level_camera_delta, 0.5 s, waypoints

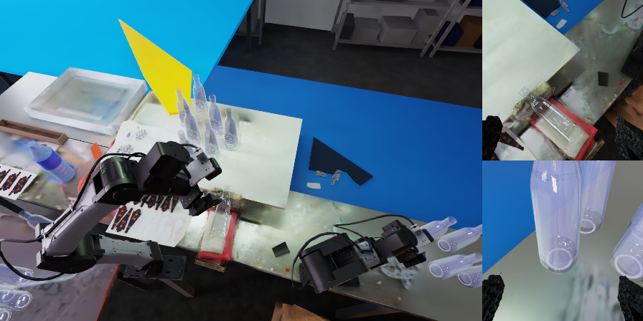R 582 869 261, 87 41 29, 31 1 -95, 94. L -88 587 320, 61 72 32, 46 0 -89, 93. Camera 960, -1 82 57, 100 1 0

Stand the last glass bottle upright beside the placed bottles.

R506491504500499498501 L500500501500499500501
